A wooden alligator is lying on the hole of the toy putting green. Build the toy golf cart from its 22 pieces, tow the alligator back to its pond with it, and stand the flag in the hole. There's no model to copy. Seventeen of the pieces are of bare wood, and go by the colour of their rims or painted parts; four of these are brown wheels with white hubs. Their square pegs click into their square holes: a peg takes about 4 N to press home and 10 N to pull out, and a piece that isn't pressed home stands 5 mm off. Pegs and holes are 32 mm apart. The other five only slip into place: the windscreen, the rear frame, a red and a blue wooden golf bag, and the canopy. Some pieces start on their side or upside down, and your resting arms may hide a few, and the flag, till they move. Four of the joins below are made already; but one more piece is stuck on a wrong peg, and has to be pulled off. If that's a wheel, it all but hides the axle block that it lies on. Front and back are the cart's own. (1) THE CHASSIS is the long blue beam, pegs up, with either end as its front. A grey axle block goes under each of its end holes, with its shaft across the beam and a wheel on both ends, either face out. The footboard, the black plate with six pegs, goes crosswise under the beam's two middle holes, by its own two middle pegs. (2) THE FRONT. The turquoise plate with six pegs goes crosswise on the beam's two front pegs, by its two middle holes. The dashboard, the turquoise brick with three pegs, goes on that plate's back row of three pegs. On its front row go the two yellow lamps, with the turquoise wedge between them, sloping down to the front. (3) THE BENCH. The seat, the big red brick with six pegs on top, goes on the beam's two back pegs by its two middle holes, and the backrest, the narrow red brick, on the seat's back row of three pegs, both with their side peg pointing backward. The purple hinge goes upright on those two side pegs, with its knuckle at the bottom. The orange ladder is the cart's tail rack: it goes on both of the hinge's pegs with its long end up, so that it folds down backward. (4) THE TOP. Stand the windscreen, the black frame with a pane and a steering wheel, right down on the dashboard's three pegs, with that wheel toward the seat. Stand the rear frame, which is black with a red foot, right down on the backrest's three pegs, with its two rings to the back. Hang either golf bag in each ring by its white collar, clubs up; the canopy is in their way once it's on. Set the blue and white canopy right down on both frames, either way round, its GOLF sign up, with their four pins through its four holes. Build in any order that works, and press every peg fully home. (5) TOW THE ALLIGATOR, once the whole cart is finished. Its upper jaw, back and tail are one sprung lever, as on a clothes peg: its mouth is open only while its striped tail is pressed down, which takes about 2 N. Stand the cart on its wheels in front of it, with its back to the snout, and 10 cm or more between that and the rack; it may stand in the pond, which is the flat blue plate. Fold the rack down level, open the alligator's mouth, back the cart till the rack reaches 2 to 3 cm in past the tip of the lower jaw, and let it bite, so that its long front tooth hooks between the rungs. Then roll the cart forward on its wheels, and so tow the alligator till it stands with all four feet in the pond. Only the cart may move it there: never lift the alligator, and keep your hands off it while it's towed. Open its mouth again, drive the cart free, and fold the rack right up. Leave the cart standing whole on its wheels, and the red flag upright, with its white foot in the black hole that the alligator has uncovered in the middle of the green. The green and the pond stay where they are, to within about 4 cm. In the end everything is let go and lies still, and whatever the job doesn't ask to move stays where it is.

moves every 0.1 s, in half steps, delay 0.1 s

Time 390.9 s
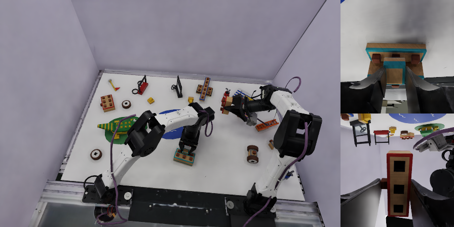C556 R570680387422559523468495405042 L521711340494599486595501468031

L498508498
L498508498
L498508498
L498508498
L498508498
L498508498
L500500500502500500490
L502494500502500498490
L502488500504500496490
L504484502505500494490
L504484502505500494490
L504484500505500494490
L504484500505500494490
L504486502505500494490
L504484500504500496490
L504484500505500494490
L504486502504500496490
L504486502
L504486502
L502486502
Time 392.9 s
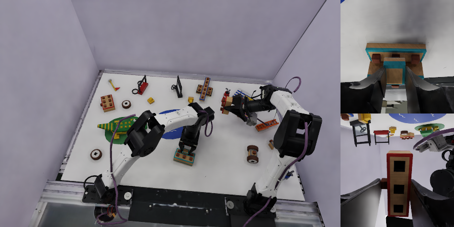C556 R570680387422559523468495405042 L521711340495599487595501469031

L502486502
L502486502
L500486502
L500488502
L500488500
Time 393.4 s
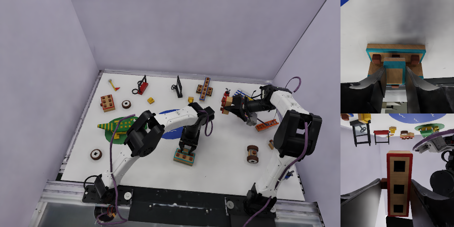C556 R570680387422559523468495405042 L522711341495599488595501469031

L500492498
L500494498
hold
hold
hold
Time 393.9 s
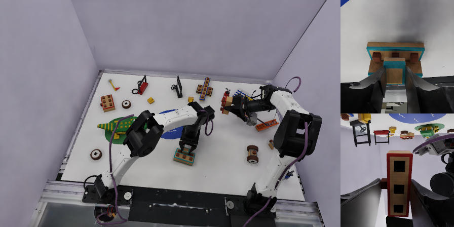C556 R570680387422559523468495405042 L522710341496599489595500469031

hold
L503502494
L505504488
L503504490
L503504490
L503504492
L501504492
L501504492
L501504492
L501504492
L499504494
L496504496
L498504498
L498502500
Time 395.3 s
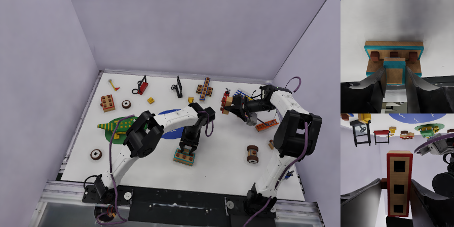C556 R570680387422559523468495405042 L522710340496599489595501469031

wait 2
L498506500
L498510500498502502490
L496512498
L498514500
L496516500498502504490
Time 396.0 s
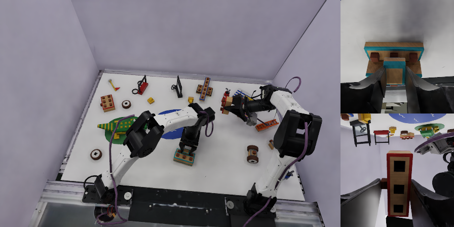C556 R570680387422559523468495405042 L522711340496599489595501469031

L496516500
L496516500
L498516500
L498516500
L498514500
L498514500
L498514500
L498514500
L498514500
L498514500
L498512500
L498510500
L500510500
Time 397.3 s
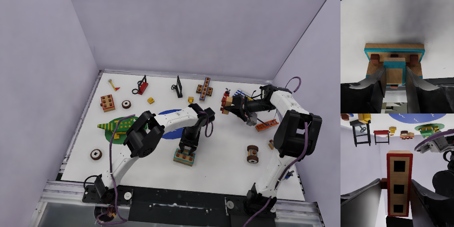C556 R570680387422559523468495405042 L522712340494599488595502469031

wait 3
L500502502
L500508502
L500518504502500502490
L499526506
L497534506
L497540506502500504490
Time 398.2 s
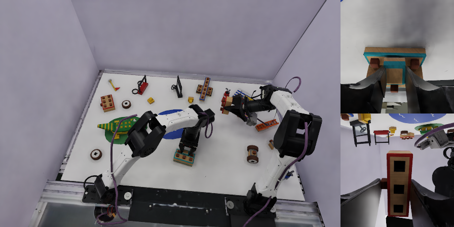C556 R570680387422559523468495405042 L521714340493599487595502468031

L497536506
L497536506
L497536506
L497536506
L498526504
L498514500500500500490
L498504498
L498492496498498500490
L498496496
L498502498
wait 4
L500500500500500500514
L500500500500500500508
L500500500500500500507
hold
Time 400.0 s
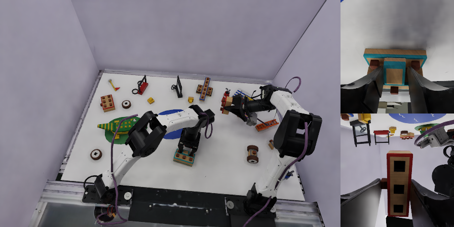C556 R570680387422559523468495405042 L521714340493599487595502468039

L501468506
L503438514
L480420536504496498500
L448410551506492499500
L414430555506488503500
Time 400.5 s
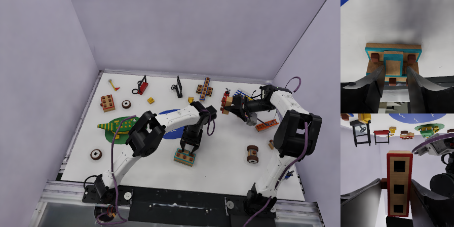C556 R570680387422559523468495405042 L522709343495599488595501469039

L401434560510486501500
L402438556512488499500
L410446553514490499500
L416456556516492498500
L418464558518490498500
